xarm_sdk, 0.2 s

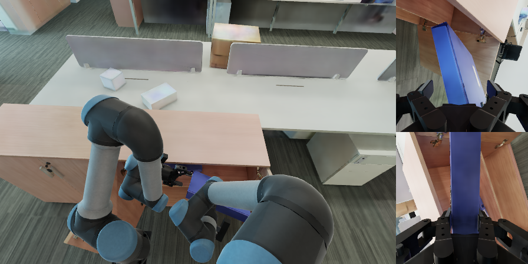R 192 -84 863, 74 -18 -64, -58 32 -75, 35. L 305 45 859, 1 -83 -56, 23 -54 81, 85. Camera -102 -4 1757, 63 0 -78, 3 -100 3
right.set_servo_cartesian([191.8, -83.8, 862.9, -130.6, 8.0, -110.1])
right.set_gripper_position(349)
left.set_servo_cartesian([304.9, 45.4, 859.1, 124.5, 10.7, 7.6])
left.set_gripper_position(849)

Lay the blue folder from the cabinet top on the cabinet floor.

right.set_servo_cartesian([184.0, -93.7, 810.5, -133.1, 13.5, -118.2])
right.set_gripper_position(202)
left.set_servo_cartesian([256.5, 43.2, 854.0, 123.8, 29.7, 8.3])
